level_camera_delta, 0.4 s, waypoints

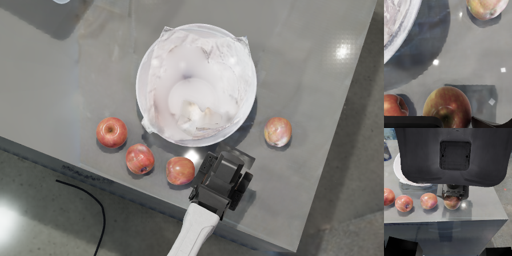R 66 1240 147, 20 90 39, 88 1 -48, 73. Camera 1301, 0 97 24, 100 0 0

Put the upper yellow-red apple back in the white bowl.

R501508499497500500501
